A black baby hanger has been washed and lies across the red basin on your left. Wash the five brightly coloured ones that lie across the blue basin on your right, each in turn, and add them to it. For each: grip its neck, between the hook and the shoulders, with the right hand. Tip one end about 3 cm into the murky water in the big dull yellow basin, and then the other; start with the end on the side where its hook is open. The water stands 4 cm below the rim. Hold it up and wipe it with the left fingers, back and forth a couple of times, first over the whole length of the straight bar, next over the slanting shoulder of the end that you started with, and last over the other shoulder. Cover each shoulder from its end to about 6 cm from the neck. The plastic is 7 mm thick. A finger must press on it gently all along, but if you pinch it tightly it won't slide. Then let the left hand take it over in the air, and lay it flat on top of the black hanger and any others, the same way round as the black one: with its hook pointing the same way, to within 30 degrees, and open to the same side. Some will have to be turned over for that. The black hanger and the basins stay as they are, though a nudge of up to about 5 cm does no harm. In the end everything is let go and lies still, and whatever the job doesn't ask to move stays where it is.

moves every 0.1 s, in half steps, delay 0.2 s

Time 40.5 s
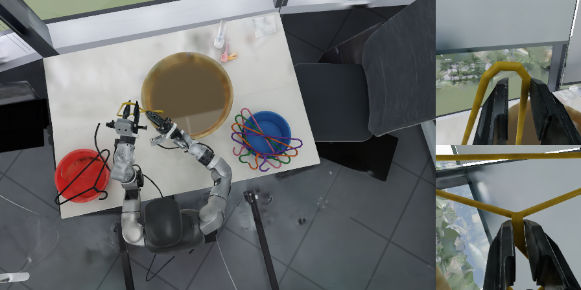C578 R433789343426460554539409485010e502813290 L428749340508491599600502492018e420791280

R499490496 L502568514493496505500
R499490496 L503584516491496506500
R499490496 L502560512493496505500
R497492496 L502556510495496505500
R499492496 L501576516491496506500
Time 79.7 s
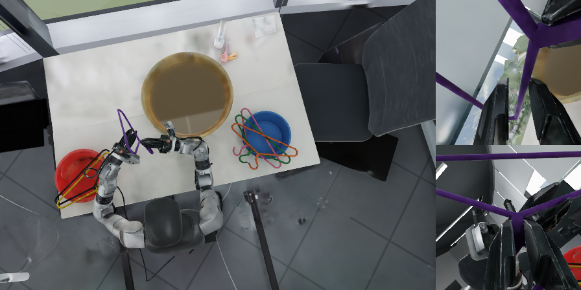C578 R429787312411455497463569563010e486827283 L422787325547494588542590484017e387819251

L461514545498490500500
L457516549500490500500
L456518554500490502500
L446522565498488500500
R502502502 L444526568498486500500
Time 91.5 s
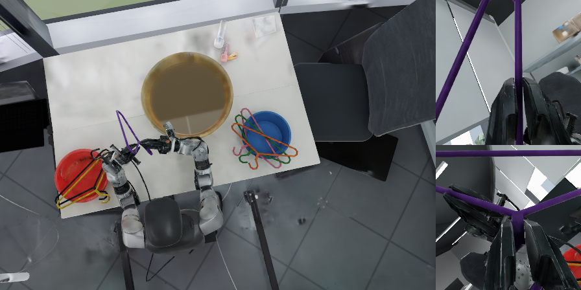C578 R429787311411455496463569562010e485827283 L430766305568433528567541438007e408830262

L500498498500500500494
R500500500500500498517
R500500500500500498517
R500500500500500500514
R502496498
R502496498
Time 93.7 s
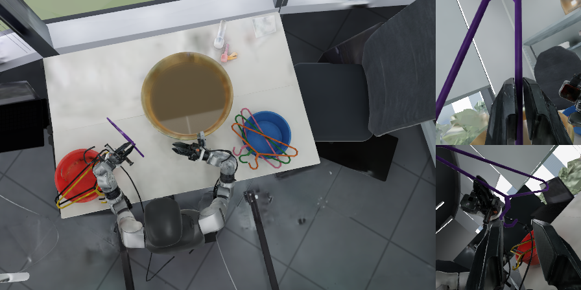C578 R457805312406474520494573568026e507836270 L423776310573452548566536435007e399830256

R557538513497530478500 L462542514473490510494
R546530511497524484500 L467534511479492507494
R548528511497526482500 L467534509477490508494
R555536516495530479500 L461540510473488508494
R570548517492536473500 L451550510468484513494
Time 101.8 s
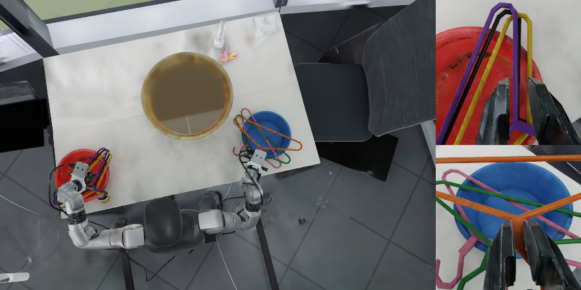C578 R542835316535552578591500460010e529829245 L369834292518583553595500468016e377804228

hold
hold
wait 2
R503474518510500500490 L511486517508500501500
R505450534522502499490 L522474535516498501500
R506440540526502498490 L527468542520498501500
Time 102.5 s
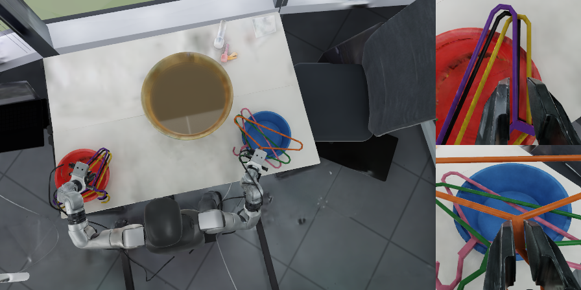C578 R542834317535551579591500459010e529829246 L369833292518582554595500468016e377804229

R490448542521496495490 L529468542520498499500
R469454547517488491490 L529468542522498501500
R461460549513486490490 L531468542520498501500
R451468546510482488490 L518482525512498500500
R442474546508480487490 L508492511
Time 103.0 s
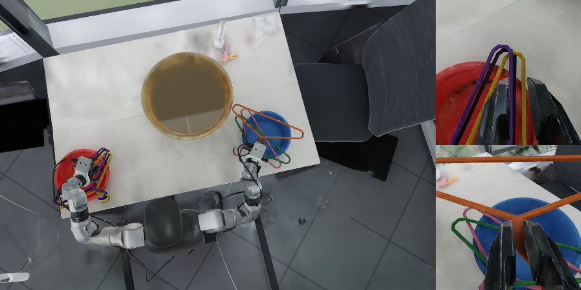C578 R540822326533536587593504463010e530828252 L374825301517573566595505469016e377806232

R438480544508480487490 L504506501
R434480543506478487490 L504504501
R432482541506478487490 L505504503
R433482539506480489490 L504504501
R431486535506480489490 L502502502
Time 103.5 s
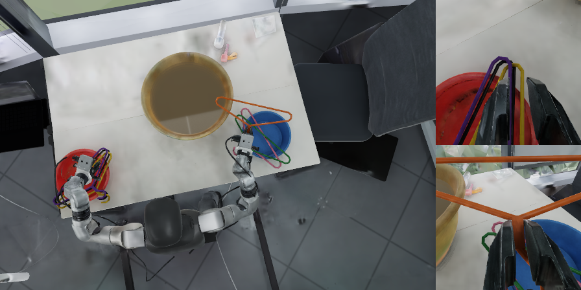C578 R527816336521527594598498478010e529825260 L376823303516571569595507470016e378807234

R428484534508478487490
R430484531506478487490
R428484532508478487490
R426484530508478487490
R427486528508480487490
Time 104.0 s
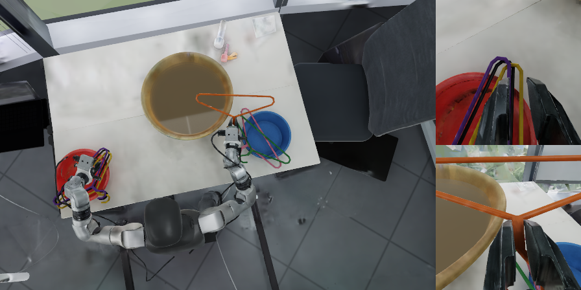C578 R512813343507521598599490495010e527823267 L376824303517571568595506470016e378807234

R423488524506480487490
R421490523506480487490
R420494521506478487490
R420494519508478485490
R418492519508478485490
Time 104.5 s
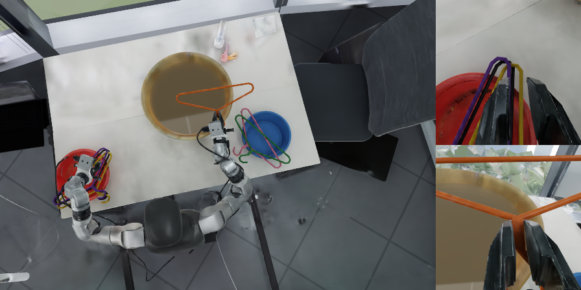C578 R495810349492517598597481511010e523821275 L376824303517571569595506470016e378807234

R420492517508478487490
R419492515508480487490
R417492513508478487490
R417488511510478486490
R449490508520482446490
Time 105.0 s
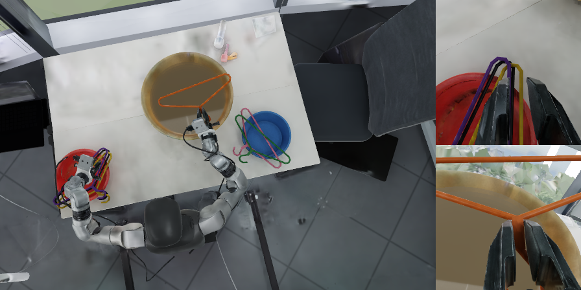C578 R479809352477514596592470526010e518818281 L376824303517571569595506470016e378807234

R474492504532486406490
R490496502541488378490
R489496498543486374490
R494496499529492416490
R491500497514494461490
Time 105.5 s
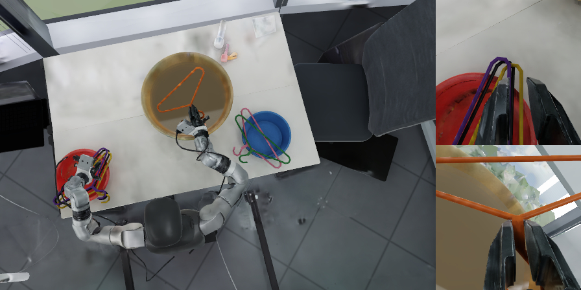C578 R472808354472512595556422527010e518809285 L376824303517571569595506470016e378807234

R492496499505498493490
R492482501506498501490
R494482501493504546490
R494480501478510591490
R496484501465512623490
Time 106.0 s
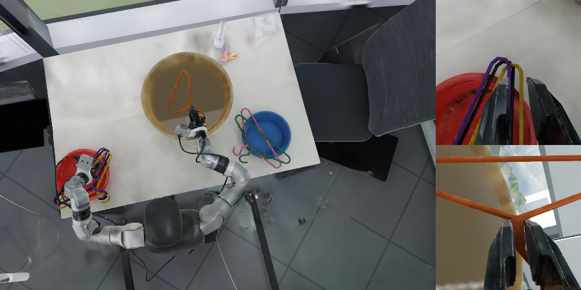C578 R472810354471513595534409523010e519805285 L376824303517571569595506470016e378807234

R503472506464514629490
R507470505466516631490
R505472503466514631490e436574490
R507476503464514631490e423568490
R509480503464514629490
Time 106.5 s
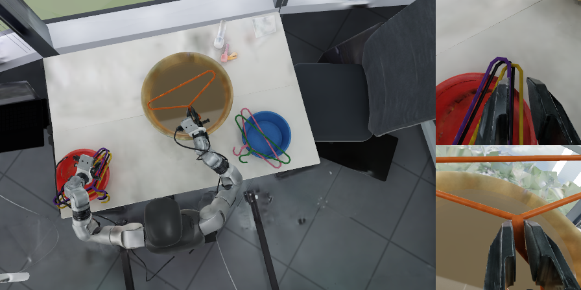C578 R469811353470514594591475533010e511820283 L376824303517571569595506470016e378807234

R512484502464514627490
R504486499464512627490
R500488498464510627490
R493490497464508627490
R493484497479504584490
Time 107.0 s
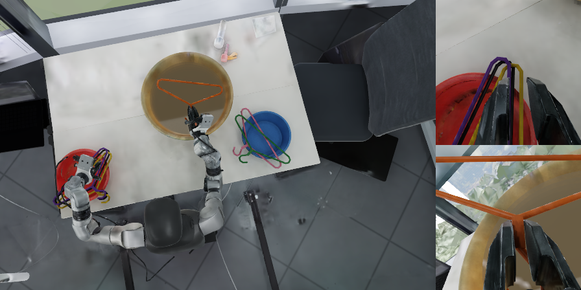C578 R470809354471513595571569513010e494831280 L376824303517571569595506470016e378807234

R489484498492500540490
R483482495503494508490
R472482492505492503490
R470482493519486456490
R470482493532482410490
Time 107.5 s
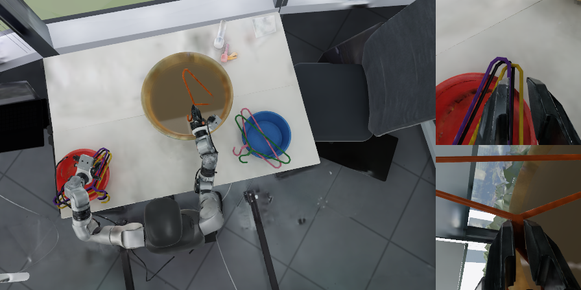C578 R473809354472514595533594496010e486832278 L376824303517571569595506470016e378807234

R479486495541482376490
R474496492538480372490
R477500494538482370490
R479504493538482370491
R483504495540484370490
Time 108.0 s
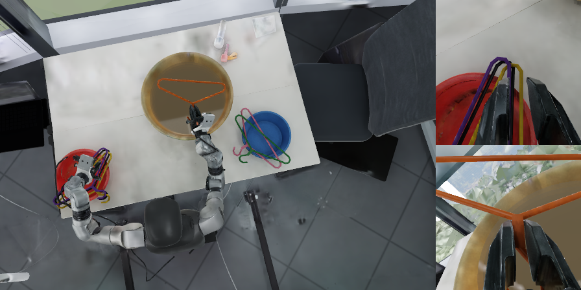C578 R472807354471512595585549520010e499829281 L376824303517571569595506470016e378807234

R485500496540484372491
R465492495538486411491 L515482520512500502500
R453480497539488449491 L529464540523500504500
R459476498527490481491 L526468534519500503500
R464466500530492485490 L524464535521500505500
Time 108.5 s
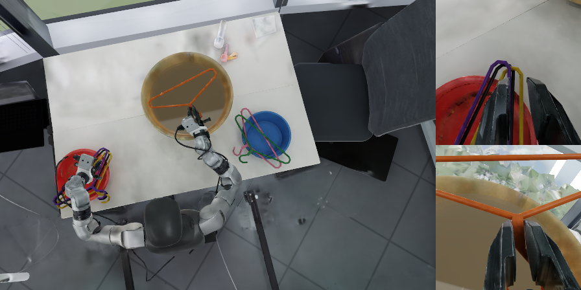C578 R469809354470511595586461532010e512819284 L378822305517568571595508470016e378808235

R459464498532492485491 L529462542523498506500
R469470499527494490491 L525470532519500505500
R467468497528492487491 L527470530517500505500e505504521
R463464496532490485491 L530464538523498506500e508506525
R452460491540488482491 L546450549529500505500
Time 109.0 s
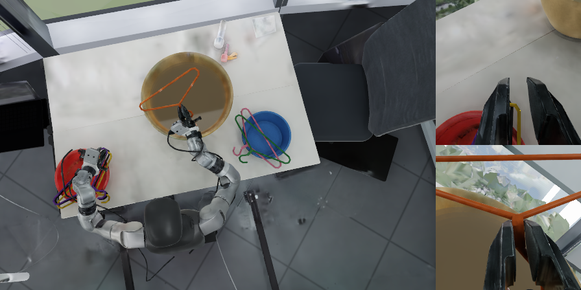C578 R461805353463497593578445530010e511818285 L384814314515555582595515472016e380812242

R452460489542488481491 L548452549532500507500
R468470491528492487491 L531470530519498507500
R470468491528492487491 L531470528519498507500
R466466487532490485490 L534456533524494508500
R474468492527492490491 L528468526519496505500
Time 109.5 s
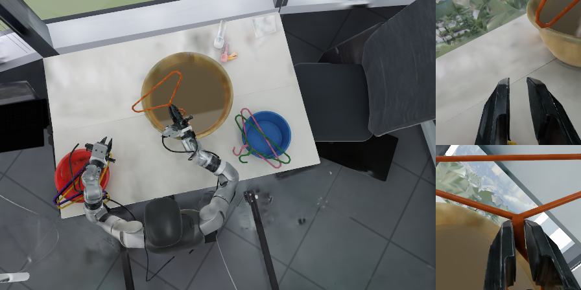C578 R452801352453483587567430522010e509817287 L392805322513539591594523477016e383814250

R470470489528492487490 L530466526519496507500
R465468485532490485490 L535458529524494508500
R471472486527492490490 L534464525519496507500
R473472484528492487490 L534462521522494509500
R469468483532490487490 L540456524526492508500
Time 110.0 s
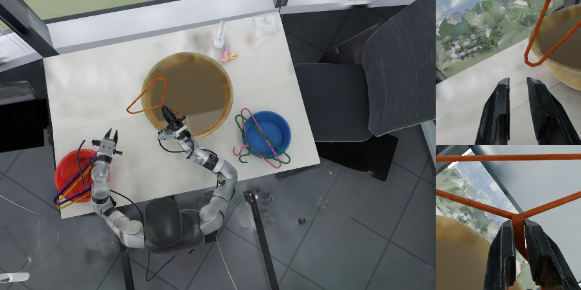C578 R445797350444473578557419512010e507815288 L399796329510524597594530483016e388815257

R475470486527492490490 L535462519521496507500
R478474487525494490490 L531464515519494507500e515494518
R477474485523494490490 L530464513519494507500
R477470485525492490490 L543462513521498505500
R484476490519494495490 L534478511513500504500
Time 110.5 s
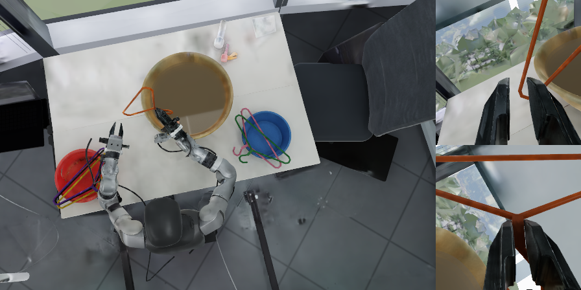C578 R439794347436467569548412502010e506813289 L405789333503509600593535494016e393816262

R489478492517496495490 L526478508513498504500
R489478494516498497490 L521478507513496504500
R489476492516498497490 L523480504512498502500
R493478495514498498490 L519480503511498502500
R493476495512498498490 L519480503511498502500
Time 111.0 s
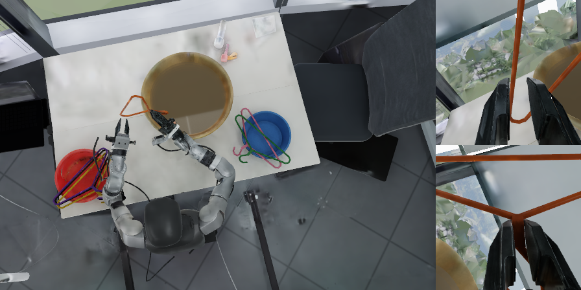C578 R436792345430464562542409494010e505811290 L411785335502500600593537498016e396816265

R493476495512498498490 L519480503511498504500
R495478495512498498490 L519482503509498505500
R493480495512498500490 L517482503509500503500
R498480498508498501490 L512488502507500503500
R502480502507500503490 L506492501
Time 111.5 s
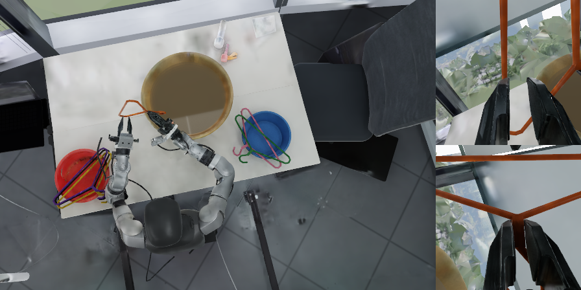C578 R434791344427463557538408489010e504810291 L414782336500494600593538502016e398816267

R502480500 L506494501
R505480503 L504496499
R504480501505502503490 L504496499
R504484501 L504496499
R502488502 L504496499
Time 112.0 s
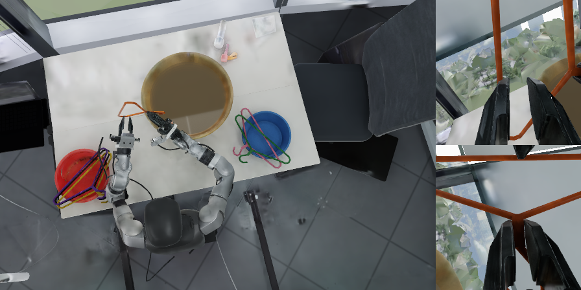C578 R433791343426462556538408488010e504809291 L415781336500493600592538503016e398816267

R500492500 L504496499
R500496500 L502496500
hold
hold
hold
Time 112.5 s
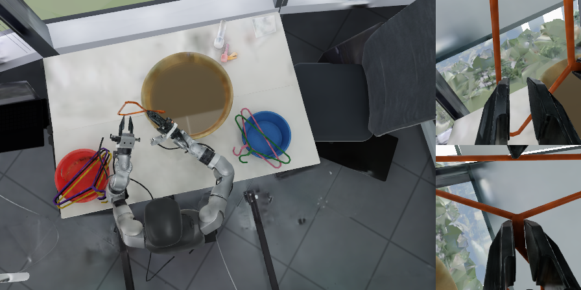C578 R434789344427461556539409486010e504809291 L415780336500492600592539503016e399815268

L510460496504502499500
L519418493508502499500
L525396492510502498500
L521404495506502497500
L519406495506500497500
L520404497504502497500
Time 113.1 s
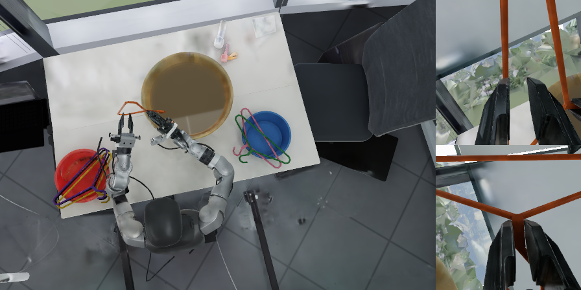C578 R434789344427461556539409486010e504809291 L420764334502483599592539505016e401806273

L511442531
L502476562
L481498556494498499500
L470494527
L467522511496498501500
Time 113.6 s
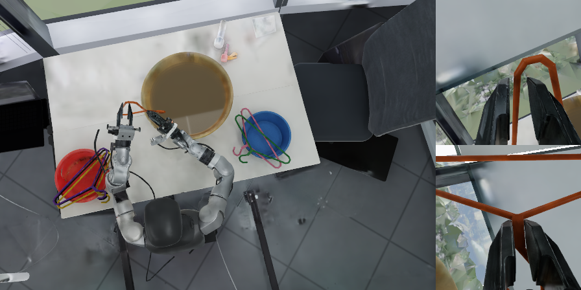C578 R433789344427461556539409486010e504809291 L423747338503479598592538505016e405792276

L463550512494496499500
L457572513492492499500
L459574511491494497500
L463564508496494499500
L463564508496494499500
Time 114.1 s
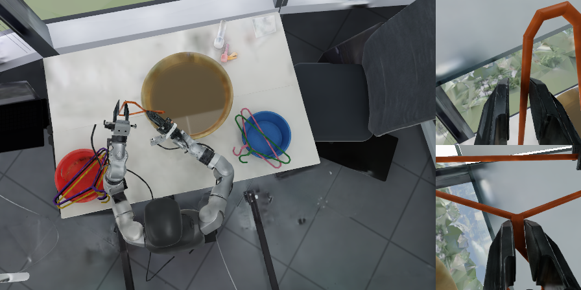C578 R433789343427461555538409486010e504809291 L417757342502485599592538504016e402797274

L463566510494494499500
L465562510494494499500
L465562510496494499500
L463566508496494499500
L465564508496496499500
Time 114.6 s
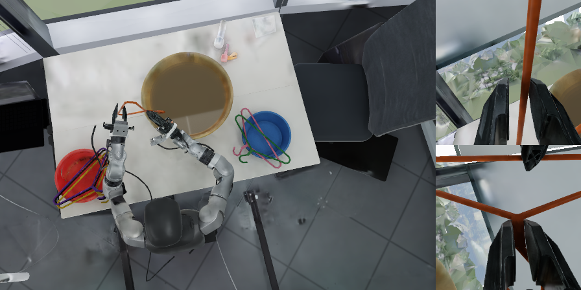C578 R433789344427460555539409486010e504809291 L411773345499491600593538504017e398808271

L465560510496496501500
L461566512494496499500
L461566510492494501500
L459568511492494501500
L457570511492494501500
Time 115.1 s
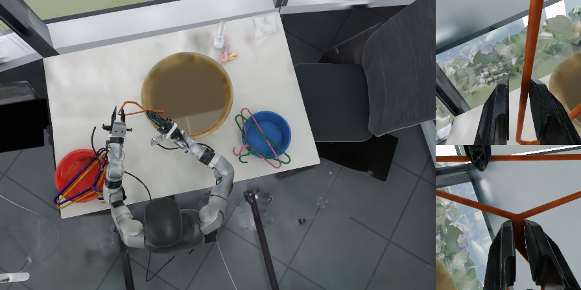C578 R433789344427461556538409486010e504809291 L405788347497495600593537504017e396816266

L457570511492494499500
L457570511492494499500
L457572511492494499500
L478522501498496500500
L501468492504498501500
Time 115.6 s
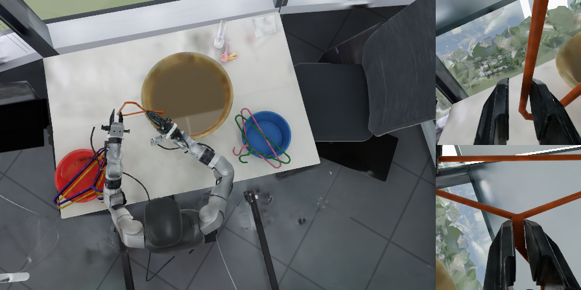C578 R433789343426461555539409486010e504809291 L398803350495501600593537504017e396820262

L522420484508500501500
L537388480512502500500
L543380477514504498500
L541382475514504500500
L541386477512502498500
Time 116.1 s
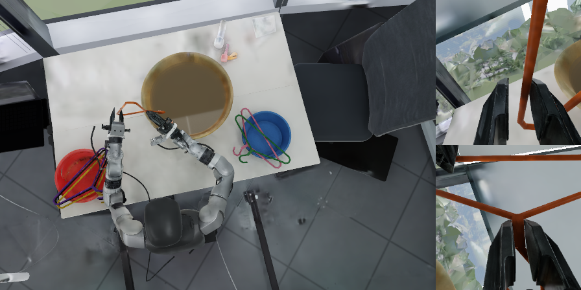C578 R433788343427460555539409486010e504809291 L402793348496498600592538504017e396817265

L541386477512502498500
L539388478512502498500
L537394478510504498500
L537394480510502498500
L536396482510502498500
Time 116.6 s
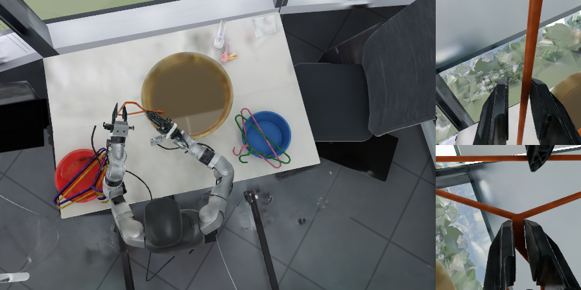C578 R433788343427460555539409486010e504809291 L413766344500487599592539505017e400805272

L528408487508502499500
L523422490506500499500
L496486501498498498500
L471538509494494499500
L470538505
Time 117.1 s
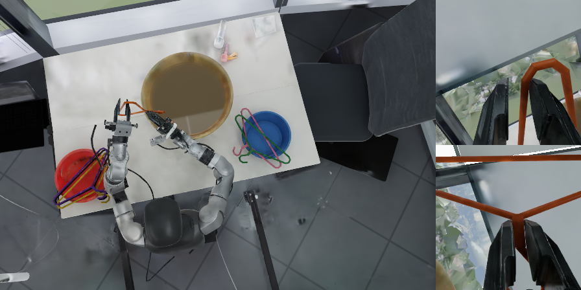C578 R433788343427460555539409486010e504809291 L422746340504480598592538504018e405791276

R502494500 L469546507496496499500
R502492500 L465558510493494497500
R502492500 L461572512491494497500
R500494500 L461572510493494497500
R500496498 L461570510494494499500
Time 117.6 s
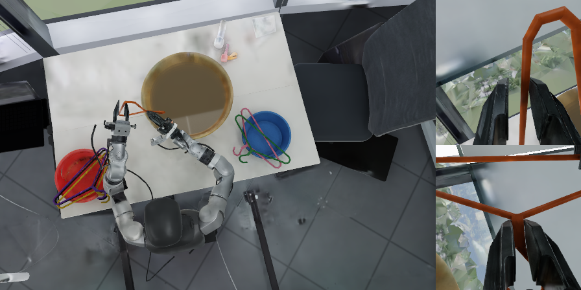C578 R433790344426461556538408487010e504809291 L417757342502484599592538504017e402798274

L461568508494494499500
L463564508496494499500
L461568510494494499500
L461566510496494499500
L461566510494496499500
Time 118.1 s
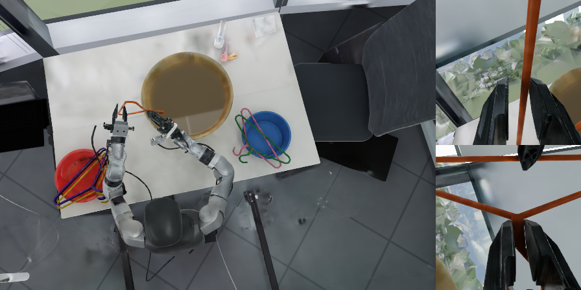C578 R434789344427461556539409486010e504809291 L410774345499491600593538504017e398809270

L459572513492494499500
L459568511494494501500
L457574513492494501500
L457574513492494501500
L457572511492494499500
